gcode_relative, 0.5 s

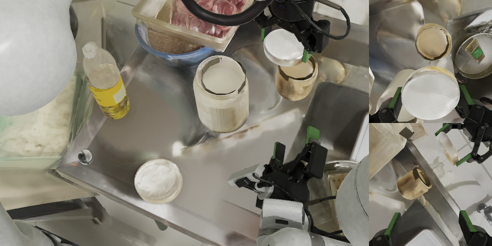R 421 41 104, 98 19 -3, 13 -56 81, 91. L 556 113 187, 0 1 -100, -25 -97 -1, 88. Camera -13 -6 891, 42 29 -86, 41 -91 -11

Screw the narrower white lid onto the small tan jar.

T1 G91 G1 X66.7 Y18.1 Z-35.8 A37.0 B15.2 C2.4 S90.8
T2 G91 G1 X7.6 Y1.6 Z-31.9 A0.1 B0.0 C8.4 S72.5
